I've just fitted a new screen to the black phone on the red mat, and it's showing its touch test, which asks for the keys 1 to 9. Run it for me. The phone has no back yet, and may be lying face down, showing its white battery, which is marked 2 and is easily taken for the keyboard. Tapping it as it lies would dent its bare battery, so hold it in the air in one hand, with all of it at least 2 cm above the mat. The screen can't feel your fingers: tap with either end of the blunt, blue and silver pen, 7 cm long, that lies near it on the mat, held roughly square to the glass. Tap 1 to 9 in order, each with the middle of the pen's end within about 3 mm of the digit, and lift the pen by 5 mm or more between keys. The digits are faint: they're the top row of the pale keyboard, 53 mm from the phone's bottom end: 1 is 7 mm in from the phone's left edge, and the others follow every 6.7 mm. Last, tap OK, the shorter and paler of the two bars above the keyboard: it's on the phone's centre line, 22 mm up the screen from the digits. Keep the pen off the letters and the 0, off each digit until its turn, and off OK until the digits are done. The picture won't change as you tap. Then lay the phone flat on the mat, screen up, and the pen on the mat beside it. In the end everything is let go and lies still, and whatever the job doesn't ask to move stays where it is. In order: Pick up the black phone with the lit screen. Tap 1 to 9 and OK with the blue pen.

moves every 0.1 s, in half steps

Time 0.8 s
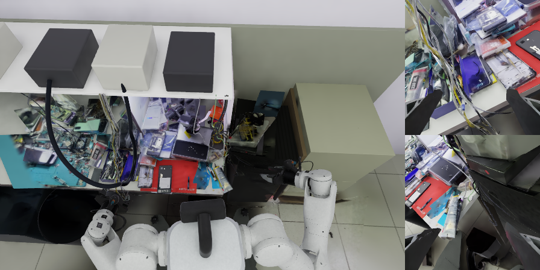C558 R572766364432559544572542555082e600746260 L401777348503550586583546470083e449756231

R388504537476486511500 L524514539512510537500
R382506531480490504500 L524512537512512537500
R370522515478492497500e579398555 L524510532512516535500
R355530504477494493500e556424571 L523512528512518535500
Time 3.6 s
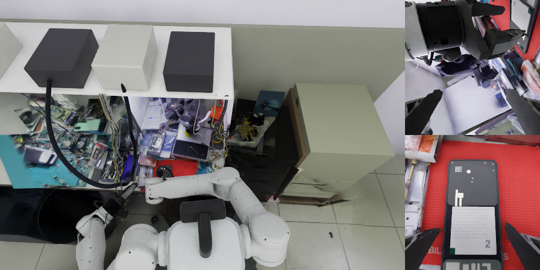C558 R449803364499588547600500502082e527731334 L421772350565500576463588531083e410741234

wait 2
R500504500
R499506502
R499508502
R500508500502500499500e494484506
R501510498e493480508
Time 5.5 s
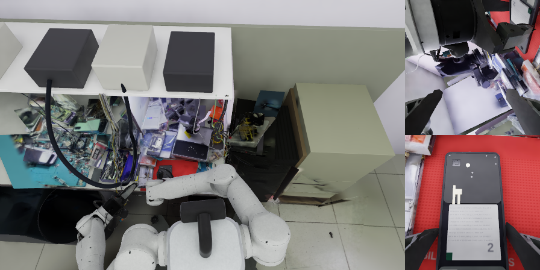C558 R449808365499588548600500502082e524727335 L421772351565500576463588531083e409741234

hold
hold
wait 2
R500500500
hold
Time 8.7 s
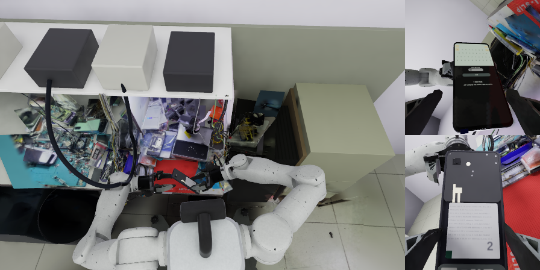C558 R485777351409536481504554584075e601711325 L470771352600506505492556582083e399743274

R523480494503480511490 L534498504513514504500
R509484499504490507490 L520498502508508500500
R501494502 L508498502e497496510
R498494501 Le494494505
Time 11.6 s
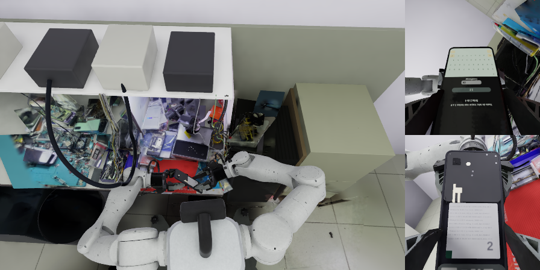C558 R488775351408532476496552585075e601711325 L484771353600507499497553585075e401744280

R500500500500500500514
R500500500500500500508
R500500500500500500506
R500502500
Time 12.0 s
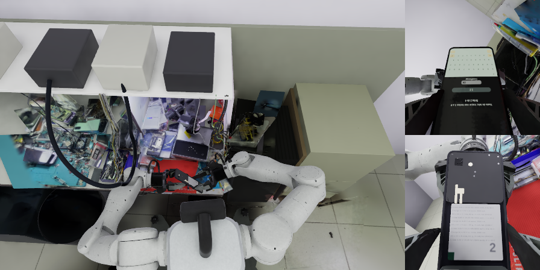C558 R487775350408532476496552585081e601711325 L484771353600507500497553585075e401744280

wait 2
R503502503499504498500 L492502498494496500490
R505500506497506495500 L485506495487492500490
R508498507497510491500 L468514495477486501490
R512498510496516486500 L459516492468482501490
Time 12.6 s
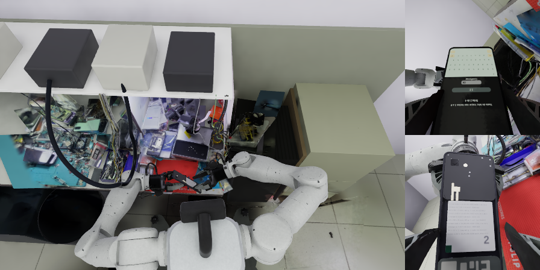C558 R488775352409537481504554584081e603710324 L480772352600506506492564577075e399743276

R512500510495520484500 L453522490460476500490
R511502512495520482500 L451526489454474501490
R509504511496522480500 L452530487452476500490
R507506512496524480500 L453528490452476500490
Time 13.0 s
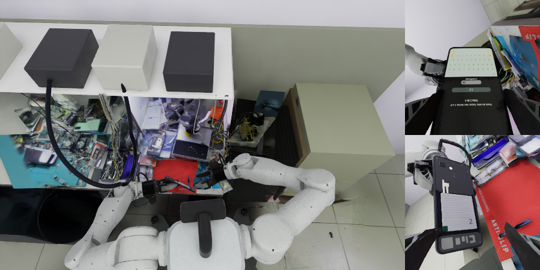C558 R491777355413549494525555580081e607707320 L471777351597510521481585549075e395738267

R503506511496524480500 L459526492452476500490e479466466
R500508513496524480500 L462524493452476500490e479464473
R498510512496524480500 L464526493450478499490
R497514511496524480500e498512501 L466524494450480499490
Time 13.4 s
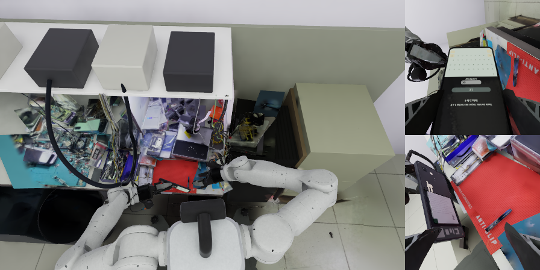C558 R491780358422562508548552571081e607706320 L464782351593519533477597511075e391732261

R493516510496524480491e489516509 L470522497451480498490
R489520507494524479491 L473520500451480498490
R489522507494524479485 L475522501451480498490e476454511
R487522509494524479490 L477520501451482498490e473448521
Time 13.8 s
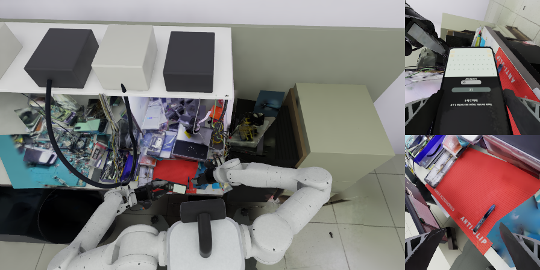C558 R490784361436574519569545557066e603709324 L459786351588529538482594471075e388726260

R487524509494524477485 L476522503450484499490
R484524510494524477489 L479514508453482496490
R484524510494526479484 L480516511453482496490
R486526512494526479489 L480516511451484498490
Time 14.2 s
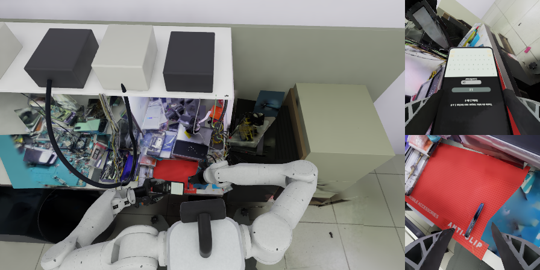C558 R488789363453584526585534541047e593712332 L456791352584540536491577437075e386721264

R484528510492526477485e437530535 L479514514451484496490
R484528512492526477490e431532533 L478512516451484496490
R482528511492526479485 L480514517451486496490
R483530514492526479489 L482512519452486494490
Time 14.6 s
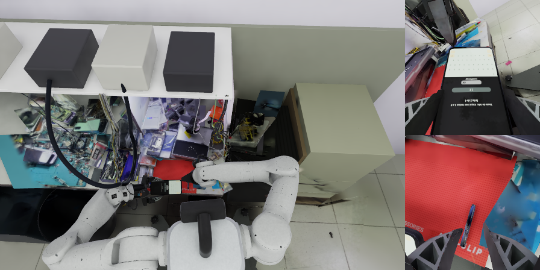C558 R485795366474592528595521521028e579716339 L452795353583549528502547412075e386721269

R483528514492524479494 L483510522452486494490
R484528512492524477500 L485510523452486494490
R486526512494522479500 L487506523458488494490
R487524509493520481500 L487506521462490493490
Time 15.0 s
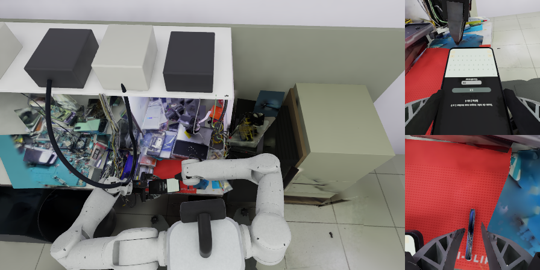C558 R482800368493596526600506505025e564719343 L449797355583553517511514402075e388726274

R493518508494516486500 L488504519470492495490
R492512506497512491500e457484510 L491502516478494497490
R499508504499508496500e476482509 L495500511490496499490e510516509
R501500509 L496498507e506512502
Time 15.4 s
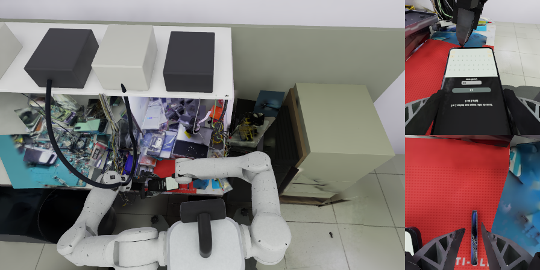C558 R481802368500597524600501498025e556718344 L448798358584553513515501401075e390730277

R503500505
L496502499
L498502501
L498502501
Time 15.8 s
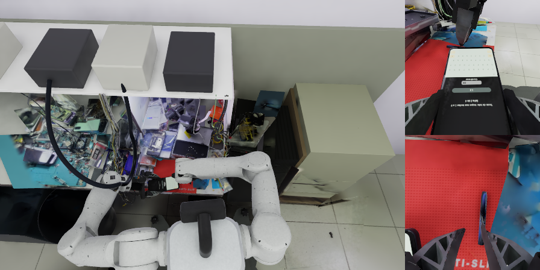C558 R481802369500597524600501497025e556718344 L448798358584553513515501401075e390730277

hold
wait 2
R506502508500502500500
R511502518498504499500
R518502531499506498500
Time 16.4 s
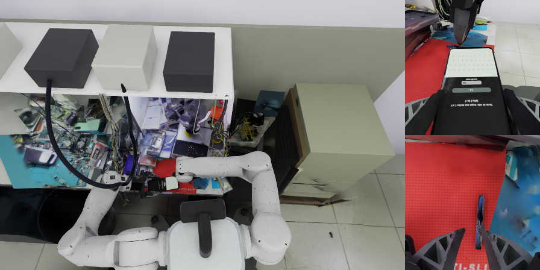C558 R482803371501597524600500496025e557717344 L448798358583553513515500401075e390730277

R518502537501508498500e500480506
R515500527502508501500e500476506
R513498521
R506500508
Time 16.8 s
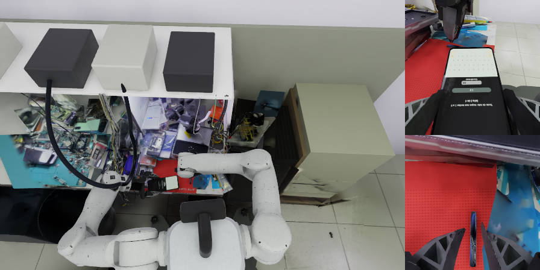C558 R485803375502597524600500492025e557714345 L448798358583553513515501401075e390730277

R503502503
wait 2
R500504500
R502506501
R502508501
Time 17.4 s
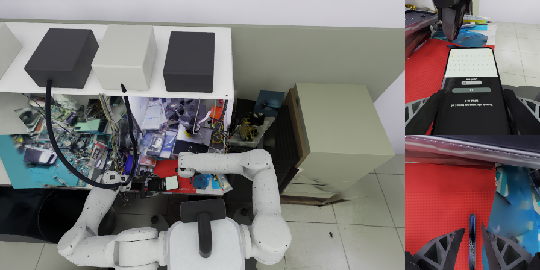C558 R485804376502597524600500492025e557714345 L448798358583553513515501401075e390730277

R500510500
R501508498e493488504
R499506498e493486504
R499504502
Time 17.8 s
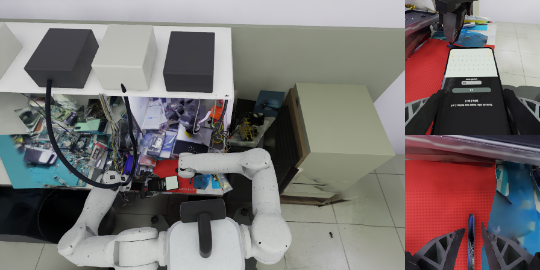C558 R485805376502597524600500492025e556713346 L448798358583553513515501401075e390730277

R498506499
R500508500
R498506499
R499506498
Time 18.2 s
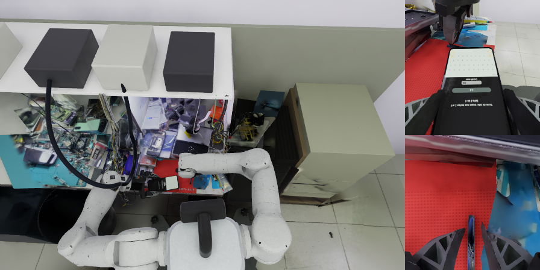C558 R485806376502597524600500492025e556713346 L448798358583553513515501401075e390730277

R499508498
R499510498e493494502
R498510499e491492501
hold
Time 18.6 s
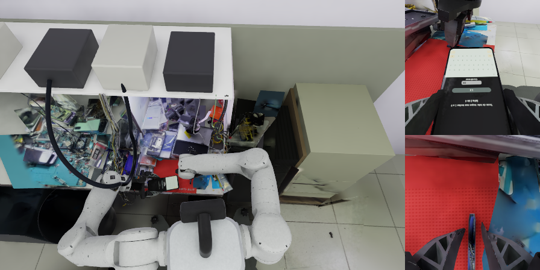C558 R485808376502597524600500492025e555713346 L448798358583553513515501401075e390730277

R499502502
R498504499
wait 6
R500504500
hold
hold
hold
hold
R501500498500500500493
R501498498498500499493
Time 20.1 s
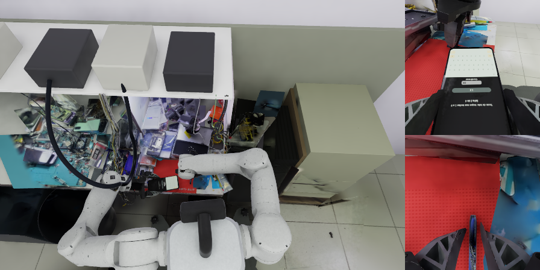C558 R485808376502597524600500492021e555713346 L448798358583553513515501401075e390730277

R501500498498500499477
R501500498500500500481
R501500498500500500493
R501500498500500500494
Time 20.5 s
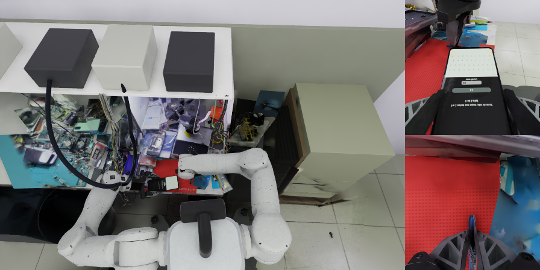C558 R485808376502597524600500492007e555713346 L448798358583553513515501401075e390730277

R501500498500500500494
R501492498
R501486498
R501460498
R499438498501500502494
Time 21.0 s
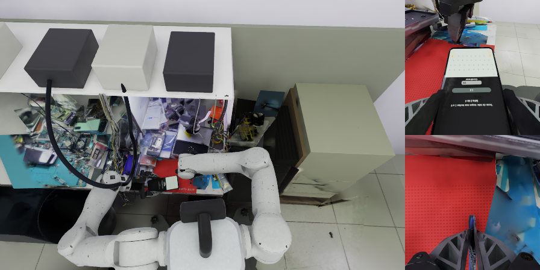C558 R485804374502597524600500492007e557711346 L448798358583553513515501401075e390730277

R490422486511484512494
R487416475519472518494
R482424463522466523494
R481434465524466524494
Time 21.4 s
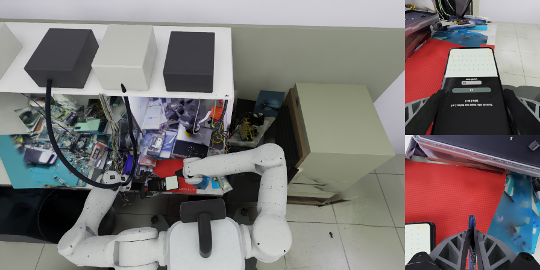C558 R482789370483592535598513512007e568704345 L448798358583553513515501401075e390730277

R487450469524464524494
R489458476524464524494e572496476
R495466482522464523494e571504472
R491472481522464523494
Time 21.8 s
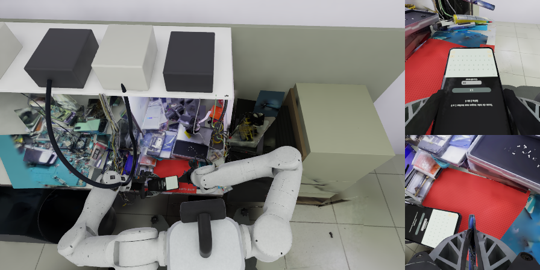C558 R479780366457579543587525541007e582702341 L448798358583553513515501401075e390730277

R496478486522466523494
R495478488522466523494
R499480496523468522494
R497482495523466522494
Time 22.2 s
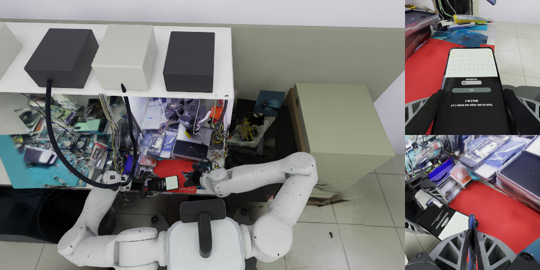C558 R476775363433562540568530567007e593702334 L448798358583553513515501401075e391731277

R501484498523466522494e545514463 L512496502497502495490
R503486505522468523494e538518465 L524494503495502490490
R501490504522468523494 L550486507489502482490
R500490506523468522494 L567480508484504476490
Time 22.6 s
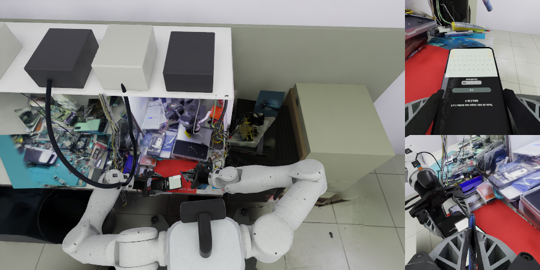C558 R474770362414542529542526587007e599705329 L454796358588547509513493401075e393734280

R499492504523468522494 L574476510485506474490
R498492506523468522494 L570478511485506474490
R498504501519472518494 L555482511487504479490
R494510500518476516494e486532506 L545486510492502485490
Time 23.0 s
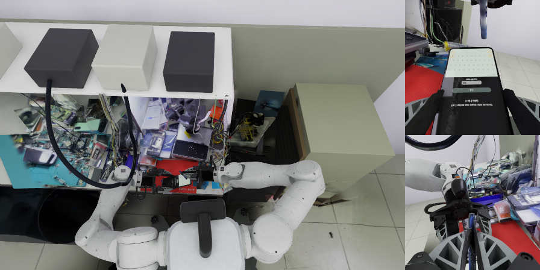C558 R473769362404524513517516597007e598707329 L467793360594533501508481402075e399740286

R495514496508488507494e491528503 L528490504495502490490
R496512501 L518494501496502493490
R496504499 L508498502e497494510
L504498501e494490506
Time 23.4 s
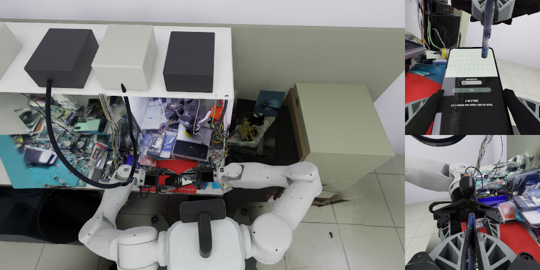C558 R473771361403523511514515598007e597711329 L470792360596529500506479402075e401741288

R499498504
R499498504
hold
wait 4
R497500497
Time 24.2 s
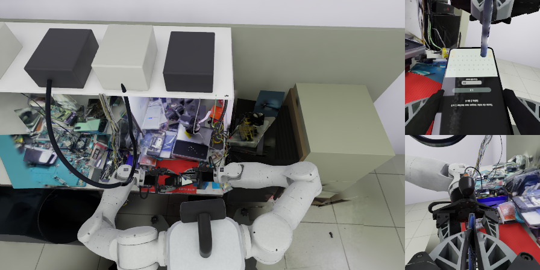C558 R473771361403523511514515598007e597711329 L470792360596529500506479402075e400741288

R494500492
R490502484
R487504479
R489506480
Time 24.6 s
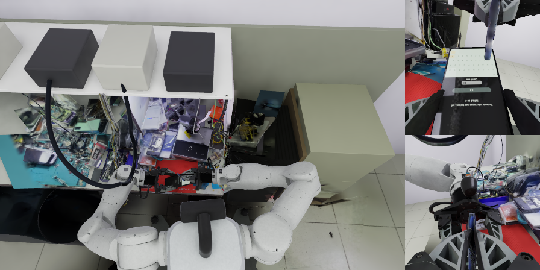C558 R471771360403522511515514598007e596711330 L470792360596529500506479402075e400741288

R491508481
R496510486
R499510489
R502512494
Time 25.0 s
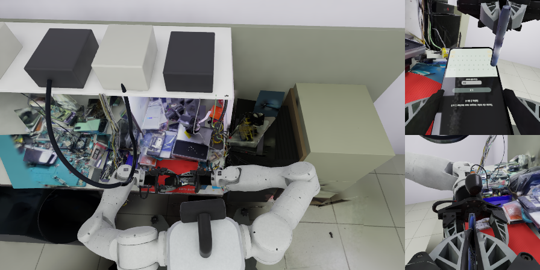C558 R470772357403522511514514598007e596712330 L470792360596529500506479402075e400741288

R504512495
R506514495
R506514495
R503510497
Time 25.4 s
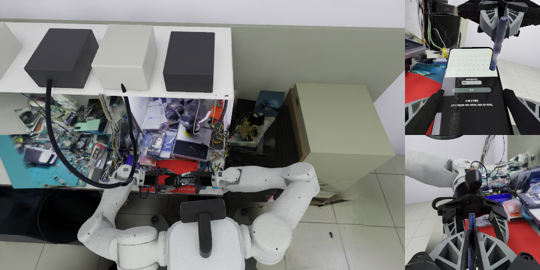C558 R471774357403522511514514598007e596713330 L470792360596529500506479402075e400741288

R501506496
R501504498
R501504498
R501504498
R501504496
R501502498
R501502498
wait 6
R495490503
R490480505
R489480509
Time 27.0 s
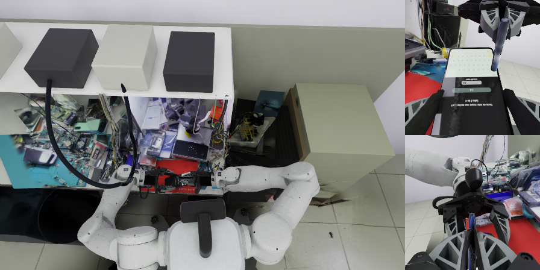C558 R470774357403524511514516598007e596712330 L470792360596529500506479402075e400741288

R488480513
R495490511
R503496511
R506500508
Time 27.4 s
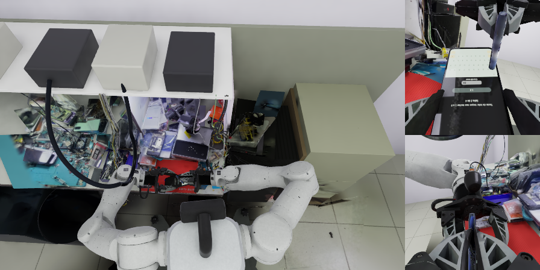C558 R469773358403523510514515598007e595712330 L470792360596529500506479402075e400741288

R507504504
R505504504
R505504504
R503502505
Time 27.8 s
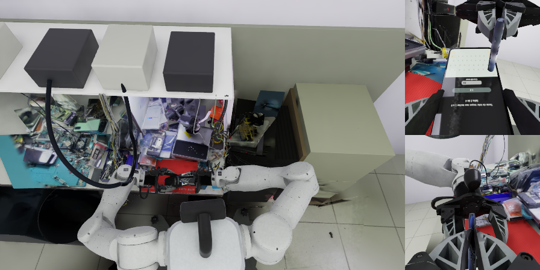C558 R470775358403523510514515598007e595713330 L470792360596529500506479402075e400741288

R503502505
R503500505
R501500504
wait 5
R494488505
R489478507
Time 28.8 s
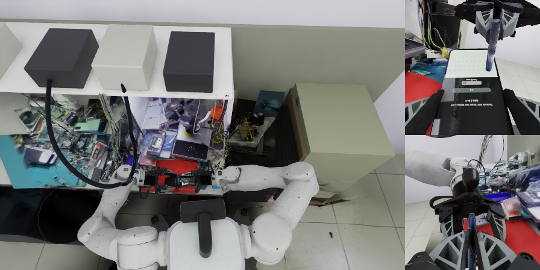C558 R470775359403523511515515598007e595713330 L470792360596529500506479402075e400741288

R487480509
R487484509
R494494506
R500498506
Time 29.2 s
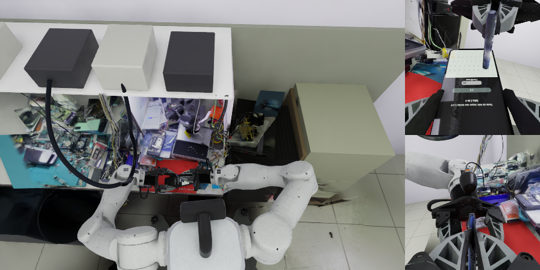C558 R469774360403523511515515598007e595712331 L470792360596529500506479402075e400741288

R504502501
R505504497
R506508495
R505508497
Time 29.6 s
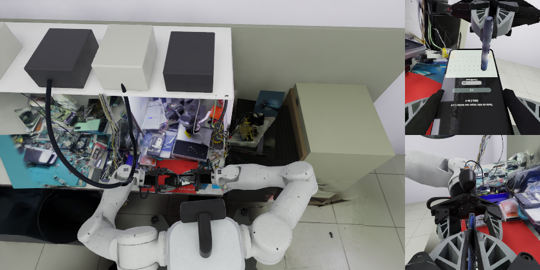C558 R470775360403523511515515598007e595713331 L470792360596529500506479402075e400741288

R502504499
hold
hold
hold
R494490500
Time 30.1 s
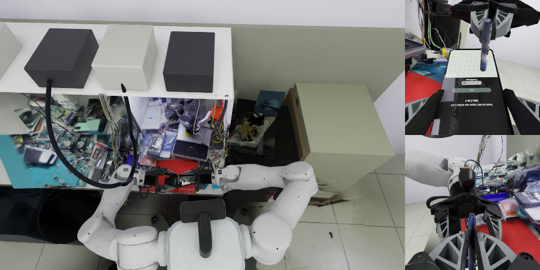C558 R471775360403523511515515598007e595713331 L470792360596529500506479402075e400741288

R489480503
R488480507
R486484510
R493494508
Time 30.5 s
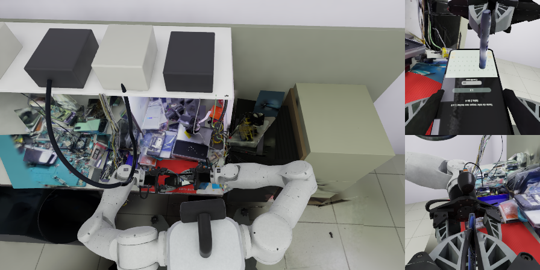C558 R469774361403523511515515598007e594713331 L470792360596529500506479402075e400741288

R500500506
R503504503
R504506499
R505508497
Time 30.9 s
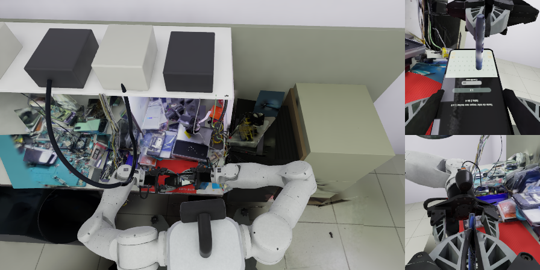C558 R470775362403523511514515598007e594713331 L470792360596529500506479402075e400741288

R505508497
R502504499
hold
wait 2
R495490503
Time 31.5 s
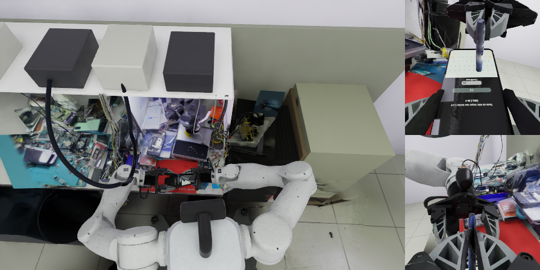C558 R470776362403523511514515598007e594713331 L470792360596529500506479402075e400741288

R490480505
R487482509
R486484510
R495496509
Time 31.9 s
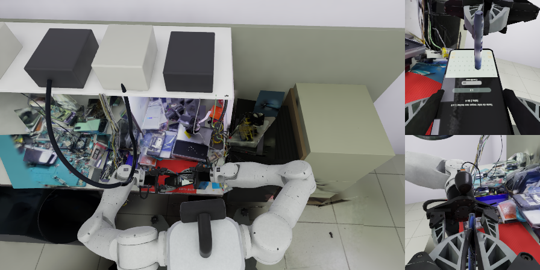C558 R469774363403523511514515598007e593713332 L470792360596529500506479402075e400741288

R501500509
R505502504
R504506499
R505508497
